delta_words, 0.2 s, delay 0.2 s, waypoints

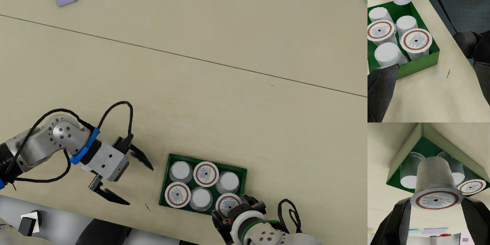R 83 740 27, -24 88 41, -88 -3 -47, 51. L -89 758 69, 71 52 -47, -55 -1 -83, 74. Camera 846, 0 97 24, 100 0 0

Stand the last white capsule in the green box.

R right 1 up 4 away 4 tipaway 1 close 11 L left 1 up 2 away 1 ccw 1 tipright 1 open 1
